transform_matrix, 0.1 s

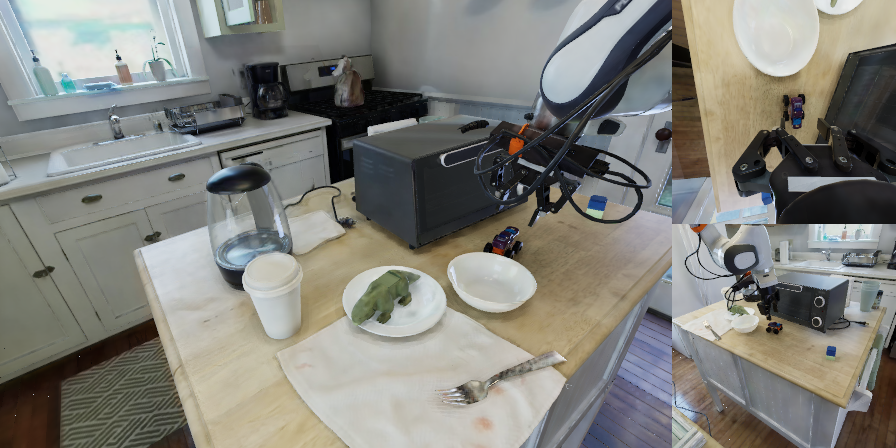R 557 -142 95, 19 2 -98, 98 8 20, 61. Camera 297 468 413, 71 -52 -47, -62 -78 -8
matrix: -0.080 0.978 0.195 0.557 0.997 0.078 0.015 -0.142 0.000 0.195 -0.981 0.095; gripper: 0.061

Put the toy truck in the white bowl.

matrix: -0.102 0.974 0.201 0.553 0.995 0.099 0.026 -0.138 0.006 0.203 -0.979 0.098; gripper: 0.060
